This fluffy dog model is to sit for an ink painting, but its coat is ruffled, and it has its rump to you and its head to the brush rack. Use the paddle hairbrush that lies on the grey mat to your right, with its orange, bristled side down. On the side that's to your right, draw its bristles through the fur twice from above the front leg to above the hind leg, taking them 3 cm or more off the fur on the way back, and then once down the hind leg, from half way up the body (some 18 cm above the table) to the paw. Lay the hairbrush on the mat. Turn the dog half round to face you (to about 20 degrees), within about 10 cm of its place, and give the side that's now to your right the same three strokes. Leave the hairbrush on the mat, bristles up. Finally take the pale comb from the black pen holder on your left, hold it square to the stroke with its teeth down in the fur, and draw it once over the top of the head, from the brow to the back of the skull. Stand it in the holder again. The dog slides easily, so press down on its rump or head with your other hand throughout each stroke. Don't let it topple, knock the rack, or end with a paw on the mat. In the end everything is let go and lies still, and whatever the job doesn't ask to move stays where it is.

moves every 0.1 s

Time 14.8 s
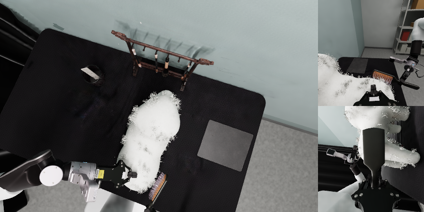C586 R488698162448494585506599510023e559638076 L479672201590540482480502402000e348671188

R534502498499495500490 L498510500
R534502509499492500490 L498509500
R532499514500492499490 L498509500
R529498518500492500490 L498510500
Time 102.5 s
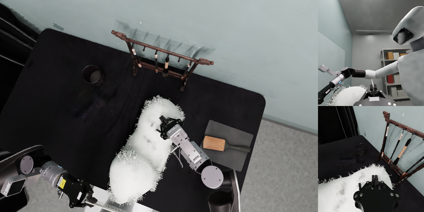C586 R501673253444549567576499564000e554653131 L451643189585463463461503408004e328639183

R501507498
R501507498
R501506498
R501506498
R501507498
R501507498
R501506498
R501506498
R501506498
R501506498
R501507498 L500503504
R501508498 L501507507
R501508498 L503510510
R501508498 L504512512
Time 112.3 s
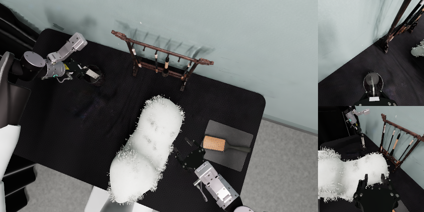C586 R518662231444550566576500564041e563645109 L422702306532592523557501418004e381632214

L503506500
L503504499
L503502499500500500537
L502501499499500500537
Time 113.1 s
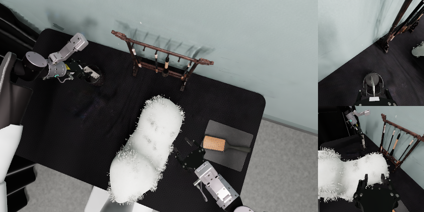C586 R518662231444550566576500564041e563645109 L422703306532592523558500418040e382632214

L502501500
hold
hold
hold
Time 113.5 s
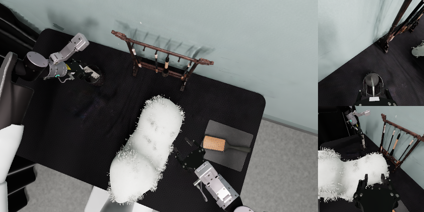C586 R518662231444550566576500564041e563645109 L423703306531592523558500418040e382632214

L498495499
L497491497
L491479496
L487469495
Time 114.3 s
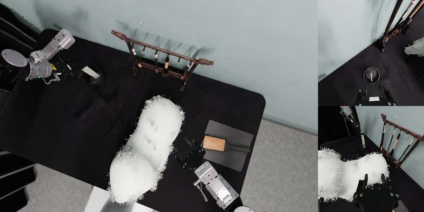C586 R518662231444550566576500564041e563645109 L418686301531592522557500418040e370623212

L494490499
L496495501
L497499501
L498499501
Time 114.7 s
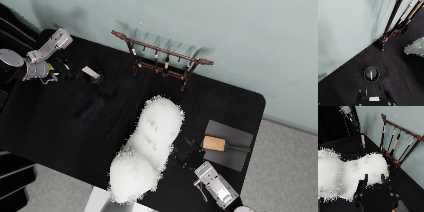C586 R518662231444550566576500564041e563645109 L417685301531592522557500418040e369622211

L498499501
L498499501
L498499501
hold
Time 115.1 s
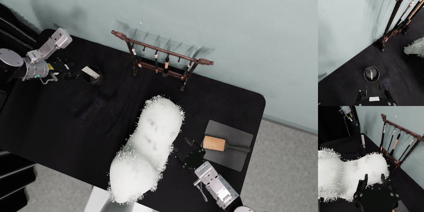C586 R518662231444550566576500564041e563645109 L417685301531592523557500418040e369622211

hold
hold
hold
hold
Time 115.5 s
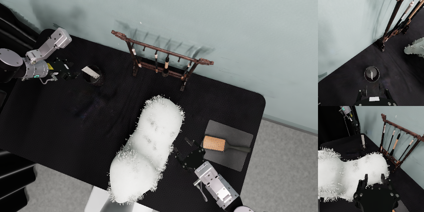C586 R518662231444550566576500564041e563645109 L417685301531592523558500418040e369622211

hold
hold
hold
hold
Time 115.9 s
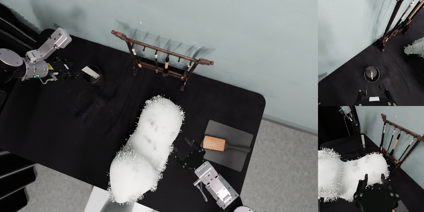C586 R518662231444550566576500564041e563645109 L417685301531592523558500418040e369622211

done
